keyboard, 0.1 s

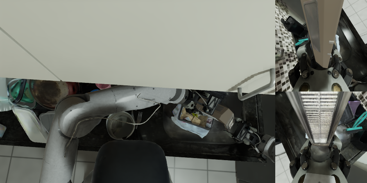R 422 998 97, -63 58 52, 52 -18 83, 61. L 277 882 168, 76 63 -13, -40 31 -86, 60. Camera 1112, 0 97 25, 100 0 0

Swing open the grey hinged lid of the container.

R> a17 r3 w10 i3 q1 j4 x3 L> a4 r2 k1 l2 x40
